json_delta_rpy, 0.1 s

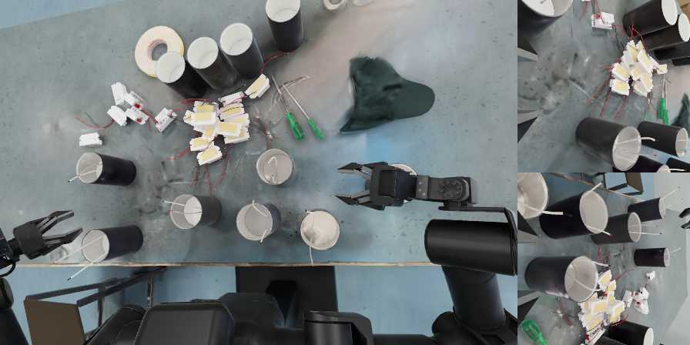R 320 -287 266, 16 81 -56, 98 -17 3, 47. L 261 446 262, 39 -58 -71, -84 -54 -2, 48. Camera 284 -228 909, 12 20 -97, -6 -98 -21

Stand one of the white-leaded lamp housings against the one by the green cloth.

{"right": {"position": {"x": -0.7, "y": 1.2, "z": -0.4}, "rotation": {"roll": -0.5, "pitch": 0.2, "yaw": 0.7}, "grip": 0.43}, "left": {"position": {"x": -0.9, "y": 2.0, "z": -1.6}, "rotation": {"roll": 0.2, "pitch": 0.0, "yaw": -0.2}, "grip": 0.43}}
